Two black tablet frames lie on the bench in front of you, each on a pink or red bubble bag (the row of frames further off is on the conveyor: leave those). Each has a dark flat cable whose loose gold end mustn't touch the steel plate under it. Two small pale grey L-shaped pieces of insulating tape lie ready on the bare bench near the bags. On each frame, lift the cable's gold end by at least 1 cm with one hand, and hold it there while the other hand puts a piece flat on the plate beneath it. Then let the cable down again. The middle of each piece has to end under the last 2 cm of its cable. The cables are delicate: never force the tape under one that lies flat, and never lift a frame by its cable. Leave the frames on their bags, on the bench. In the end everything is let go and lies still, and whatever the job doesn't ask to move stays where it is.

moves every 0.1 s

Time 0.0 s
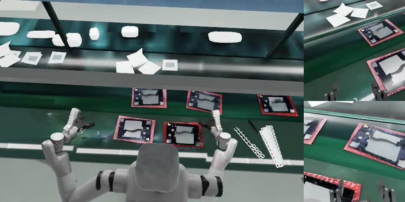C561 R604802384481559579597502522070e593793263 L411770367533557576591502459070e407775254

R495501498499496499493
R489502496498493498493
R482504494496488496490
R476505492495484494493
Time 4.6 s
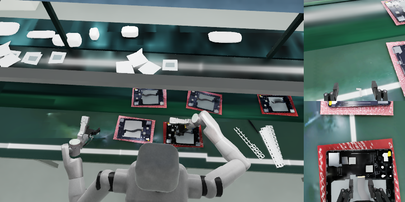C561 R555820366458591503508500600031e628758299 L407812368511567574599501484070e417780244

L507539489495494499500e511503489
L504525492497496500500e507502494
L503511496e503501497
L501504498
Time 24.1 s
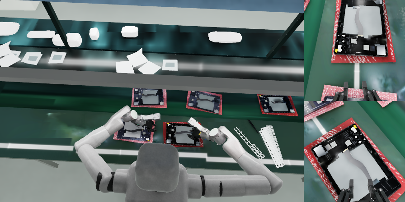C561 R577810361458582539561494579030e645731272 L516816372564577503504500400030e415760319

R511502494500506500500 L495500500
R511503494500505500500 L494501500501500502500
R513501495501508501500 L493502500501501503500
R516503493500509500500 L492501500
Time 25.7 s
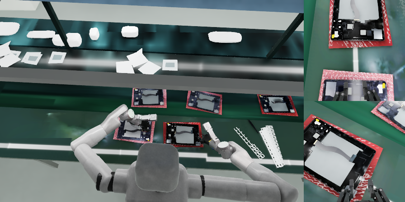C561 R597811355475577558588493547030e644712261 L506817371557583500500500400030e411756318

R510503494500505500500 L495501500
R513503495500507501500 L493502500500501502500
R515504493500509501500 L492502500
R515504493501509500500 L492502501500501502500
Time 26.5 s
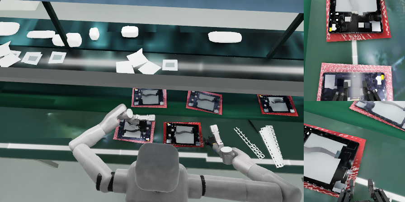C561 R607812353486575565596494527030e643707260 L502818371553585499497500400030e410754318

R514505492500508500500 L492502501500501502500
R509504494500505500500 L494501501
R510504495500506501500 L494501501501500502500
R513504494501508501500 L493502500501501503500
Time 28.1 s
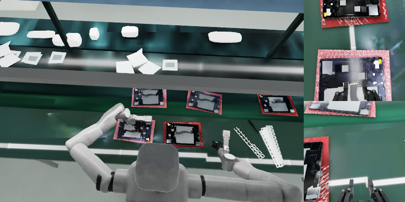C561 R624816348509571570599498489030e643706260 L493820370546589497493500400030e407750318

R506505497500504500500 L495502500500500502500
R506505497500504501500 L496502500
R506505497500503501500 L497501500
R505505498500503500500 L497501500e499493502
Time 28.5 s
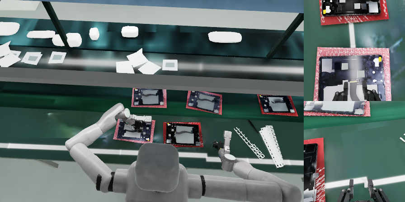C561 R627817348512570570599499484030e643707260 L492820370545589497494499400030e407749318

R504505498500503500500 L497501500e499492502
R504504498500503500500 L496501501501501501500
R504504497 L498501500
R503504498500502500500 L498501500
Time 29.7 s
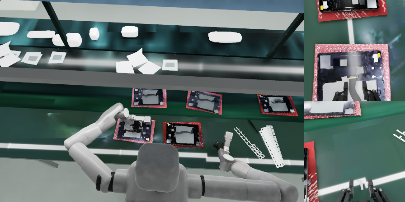C561 R629820349518569570597500475030e644712262 L489821370543590496492499400030e407747318

R501503498 L499501500e500494502
R501502498
R501502498
R500502498
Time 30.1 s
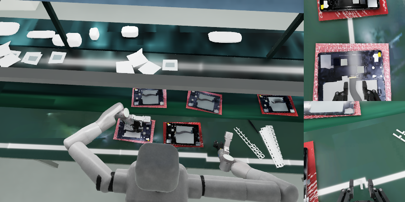C561 R630820348519569570597500474030e644712262 L489821370543590496492499400030e407746318

R500502499
hold
hold
hold
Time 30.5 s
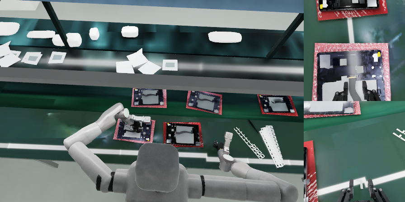C561 R629820348519569570597500474030e644712262 L489821370543590496492499400030e407745318

hold
R501503502500499500500 L502502501
R501506504500498500500 L503504502
R500508504500497501500 L504505501
R499507504 L503506500
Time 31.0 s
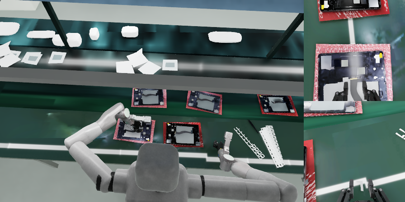C561 R630823350517569570597500477030e644714262 L490822371543590496492500400030e407746319

R501506503499498500500 L503506500
R499505503500497500500 L503505501
R500503505 L503505501
R500504504500498500500 L502505501
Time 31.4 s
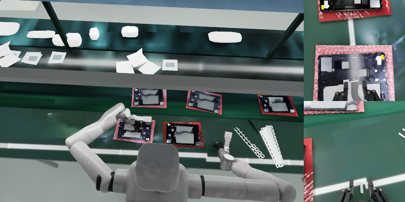C561 R630825350515570570598500479030e645716263 L491823371543590496492499400030e408747320

R499504503 L502505500
R500503504 L502504500
R499502503 L501504500501500501500
R499502503 L500504500
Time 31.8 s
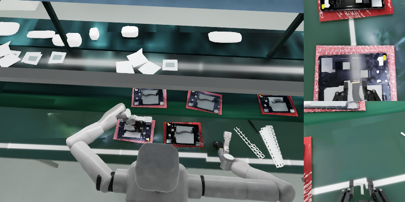C561 R630826351514570570598500480030e645717263 L492824372543590497492500400030e409747320

R499502502 L501505498
R500503502 L501506499
R500503502 L501506499
R499503501 L500506500
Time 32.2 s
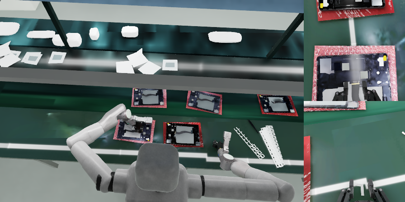C561 R630828352514570570598500480030e645718264 L492826371543590497492500400030e409748320

R499503501 L500506500
R500503501 L500505499
R500503501500499500494 L500505499
R499503501500499500494 L500505499
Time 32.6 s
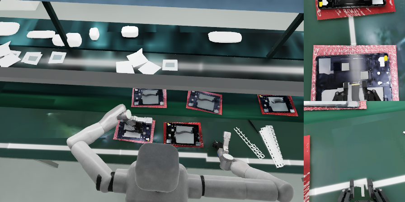C561 R630829352514570570598500481027e645719264 L492827371543590497492500400030e409748320

R499502500500500500495 L500504500
L501502500
R498501499 L500502500
R498501499 L500502499
R498501499 L500502499
R498501499 L500502500
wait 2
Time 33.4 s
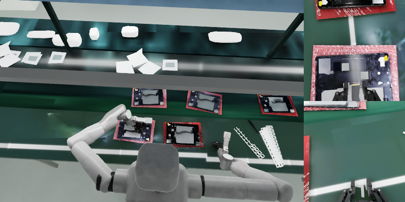C561 R630829352514570570598500480024e645720264 L492828371542590497492500400030e409748320

R499502500500499500493 L500502499500500500490
R499503501500499500493 L500502499500500500490
R500502501500500500489 L501502500500500500486
R500502500499500501492 L500502502500500500491
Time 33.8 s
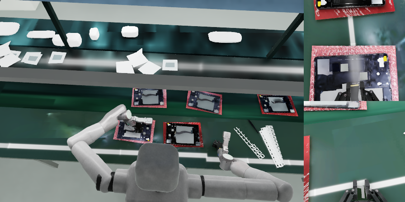C561 R630829353514569571598500481014e645720264 L492828371543590496492500400019e409749320

R499502500499500501495 L500502501500500500494
hold
R500499499 L497500500500500498500
R500497499 L494498501500500497500
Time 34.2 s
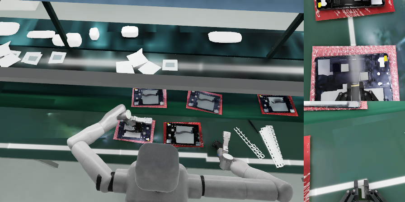C561 R630829352513570570598500481012e645720264 L492828371544590496491500400017e409749320

R500491499 L492498501499499492507
R502485501 L491497501498499488500
R503486504 L491499501498499493500
R504485505 L493498502498499492500
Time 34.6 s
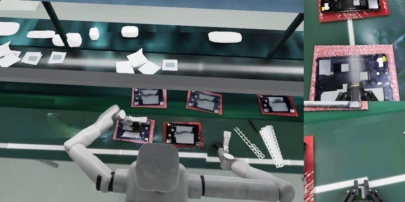C561 R629826351513571569598501481012e645717263 L490827371556583495491500400017e406750316

R503483504 L497493501498499485500
R504486504 L496496501499499490500
R504486504 L495497501499499490500
R503484504 L496493501498500486500
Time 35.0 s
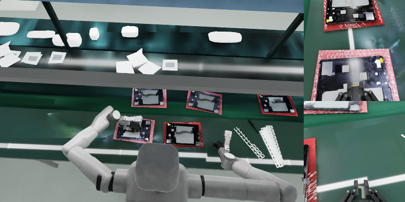C561 R629822351513571569598501481012e644713262 L490824371570571494490501400017e404751313

R503485505 L494496501498499491500
R503486505 L494497501498499492500
R503486504 L495494501498499488500
R503485504 L495496502498499489500
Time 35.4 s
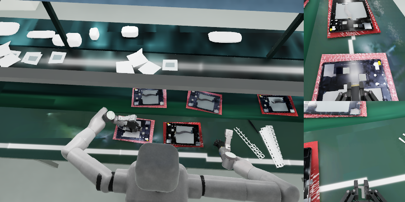C561 R629819351513571569598501481012e644710261 L489822371580559493491500400017e403753311

R503486504 L495497501499499491500
R503486504 L496496501499499491500
R504487504 L496496501498499491500
R504488504 L496497501498500492500
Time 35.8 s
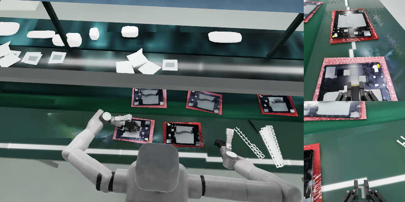C561 R629815351513571569598501481012e643707260 L488820371587548492491500400017e404756310

R503485504 L497495501499500490500
R502482504 L497492501499499488500
R503485504 L499495501499499492500
R504489504 L500498501e501496504
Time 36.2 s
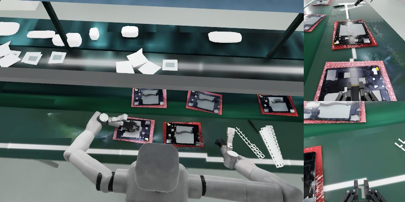C561 R629811351513571569598501481012e642704258 L487819371593537492492500400017e405758309

R503492504 L500497501e500493505
R503491504 L499496501500500499500
R502491504 L499496501
R503491504 L500496501500500498500
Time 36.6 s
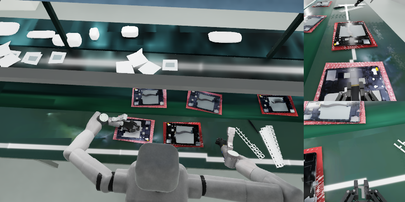C561 R629810351513571569598501481012e642703258 L487818371593536492492500400017e405757310

R503491503 L500496501
R503490503 L500496501
R502492504 L500496501500500498500
R502494504 L500496501
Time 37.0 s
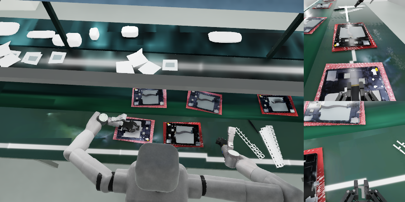C561 R629808351513571569598500481012e641702257 L487818371594534492491500400017e405757310

R503495503 L501498501e500495504
R503495503 L501498501e500495503
R503495503 L500498501
R502496504 L500498501
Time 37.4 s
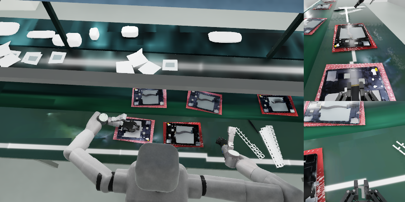C561 R630808352513571570598500481012e641702257 L487817372594534492491500400017e405756311

R502497503
R502498502
hold
hold
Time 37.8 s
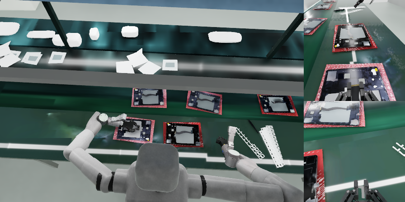C561 R630807352513570570598500481012e641702257 L487817372594534492492500400017e405756311

hold
hold
R496501502500499500500e501502501
R484504508501494501500e503509503
R467509516501488503500e506519506
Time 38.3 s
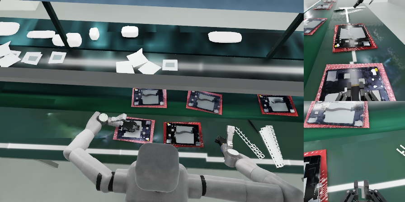C561 R626808354509570571599501487012e642705258 L487817372594534492492500400017e405756311

R451514522502482506500e508529510
R437514527503477507500e509538515
R426515528503474506500e508545519
R414515528503471506500e505552524
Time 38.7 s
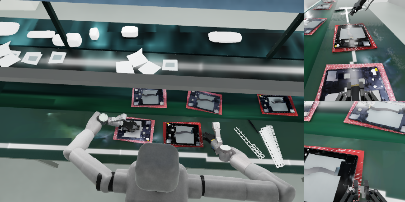C561 R600814363479567571597508522012e645719264 L487817372594534492492500400017e405756311

R407513525503470506500e501556529
R404510522504469505500e495559533
R403511515503469504500e488560535
R404510510502470502500e481559539
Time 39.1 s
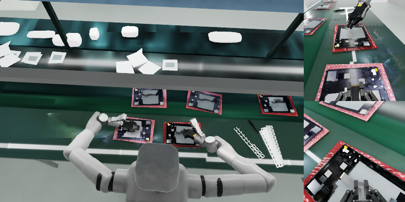C561 R562820369447564556577510562012e641742277 L487817372594534492492500400017e405756311

R406504511504471501500e474556541
R411501509504474500500e468552542
R416500507503477498500e462547541
R421496506502479498500e458541540
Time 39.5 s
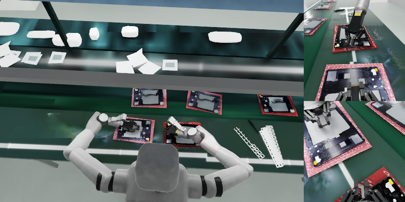C561 R529822370432565535550505587012e629761292 L487817372594534492492500400017e405756311

R427493505502482498500e456534537
R435491504502485497500e456527533
R442490501501488497500e458521529
R450489501501491498500e462515524
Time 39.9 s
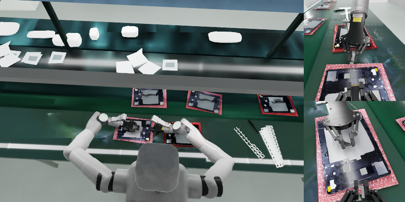C561 R506820371430568523532501595012e612771304 L487817372594534492492500400017e405756311

R459490500501493498500e468511519
R470492500500495498500e475507514
R481493500500497500500e484504508
R492496500e493502503
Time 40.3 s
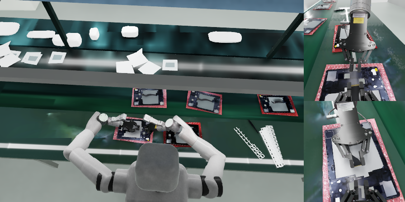C561 R496817370430569519526500597012e604774309 L487817372594534492492500400017e405756311

R498499500
hold
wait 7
R495505501
R491509502500499500500
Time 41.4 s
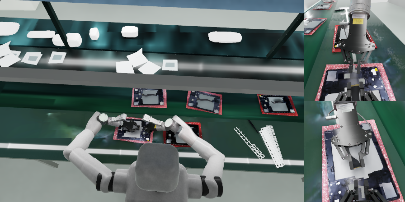C561 R495818371430569519526500597012e602775309 L487817372594534492492500400017e405756311

R489511501
R489511501500498499500
R489510502
R489510502
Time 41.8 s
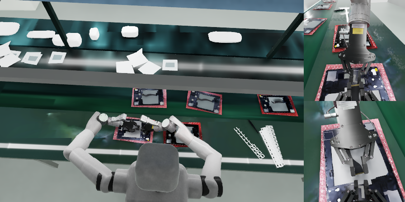C561 R491822371430570517524500597012e598776310 L487817372594534492492500400017e405756311

R489508502
R490507502
R491504502
R494504502
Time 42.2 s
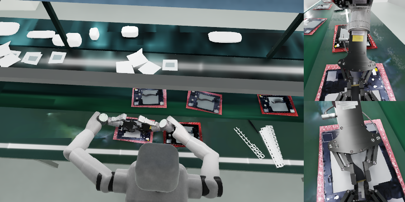C561 R487825372430570517524500597012e595776311 L487817372594534492492500400017e405756311

R495503502
R497502502
R498501501
R498502501
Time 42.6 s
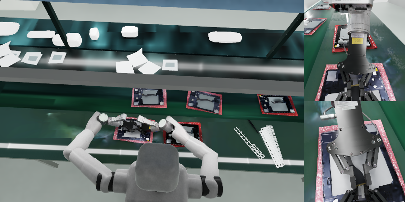C561 R486826372430570517524500597012e594777312 L487817372594534492492500400017e405756311

R499502501
hold
R500500500500499500510
R500500500500499500510
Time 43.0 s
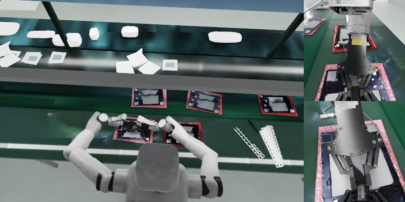C561 R486826372430570517524500597017e594777312 L487817372594534492492500400017e405756311

R501499500500500500507
hold
R501497499
R502496500
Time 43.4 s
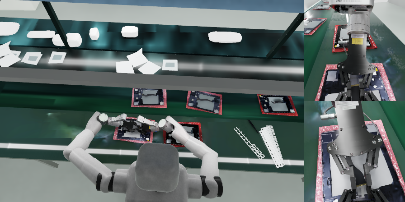C561 R486826372430570517523500597021e594776312 L487817372594534492492500400017e405756311

R501496500
R501498501
hold
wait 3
R503497499
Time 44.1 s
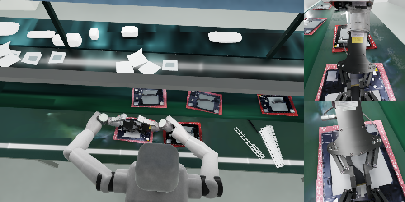C561 R486825372430570517524500597021e594776312 L487817372594534492492500400017e405756311

R505497498
R508496494
R509497490
R509498488 L502499500500500502500
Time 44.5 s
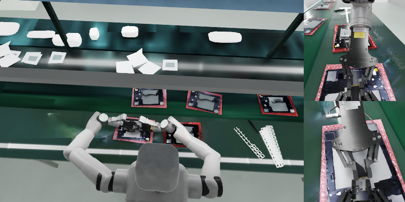C561 R489823370430570517523500597021e598776310 L487817372594534492492500400017e405755311

R509498488 L504497500500500503500
R509498487500500500529 L506498499501500507500
R509499487500500500529 L507501498501500511500e495484503
R508499487500500500519 L507503498502501513500e496483504
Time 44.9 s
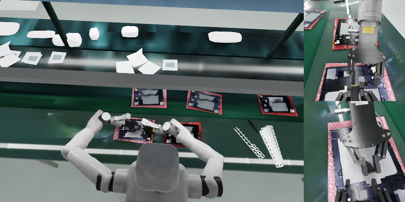C561 R493822365430569517523500597047e602776307 L490817372589545493493499400017e404752312

R507499487 L506505498502501514500
R507498486 L505507498502501514500
R507498486 L505507498502501515500
R507498486 L505508498502501515500
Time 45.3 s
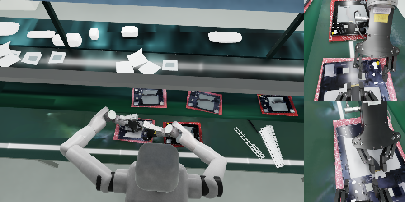C561 R496821360430569517523500597049e606777303 L492820372578563494492500400017e403747314

R506498486 L505508498502501515500
R506497486 L504509498502501515500
R506497486 L503508499502501515500
R506496487 L502508499502501514500
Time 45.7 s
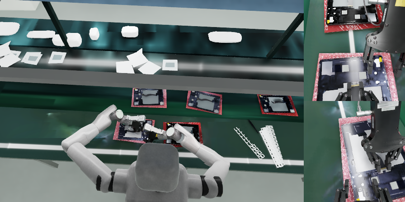C561 R498820355430569517523500597049e610776300 L493824371562578495492500400017e405745317

R506495487 L500508499502501513500
R505492489 L499507500501500511500
R504490490 L498506500501500509500
R502491493 L497504500501500506500
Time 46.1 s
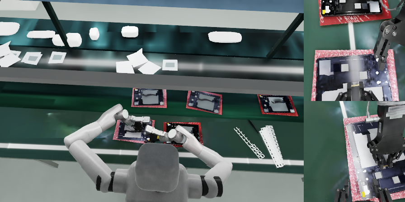C561 R500816352430569517523500597049e612776298 L493826371551586496492500400017e408743320

R501493496 L496504500501500504500
R500496498 L497502501500500502514
L497501501500500501514
L498500501500500500510
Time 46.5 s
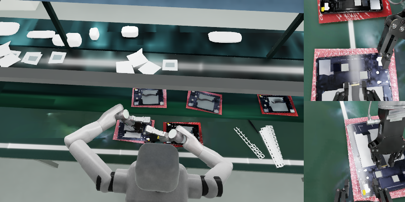C561 R500815351430569517523500597049e613776298 L492826371549587496492500400029e408743321

L498499500
L498495500
L498491501
L498488501501500501520
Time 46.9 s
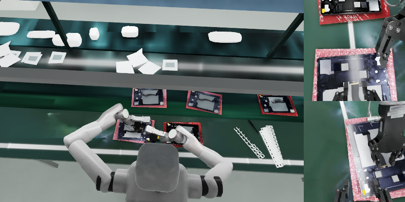C561 R500815351430569517523500597049e613776298 L492824371549587496492500400033e407742320

L498489501501500501520
L499491501500500500513
L499492501
L499492501
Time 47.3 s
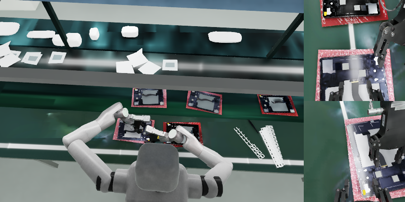C561 R500815351430569517523500597049e613776298 L492820371549587496492500400049e407741320

Re503496503 L499492500
Re503496504 L499494500
L499494500
L499495501
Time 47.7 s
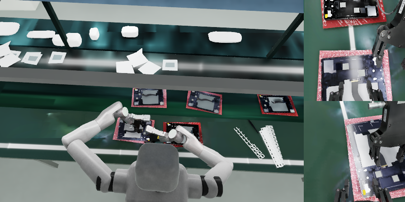C561 R500815351430569517524500597049e613775298 L492818371549587496492500400049e406740320

L499495501
L499496500
L499495500
L499495500
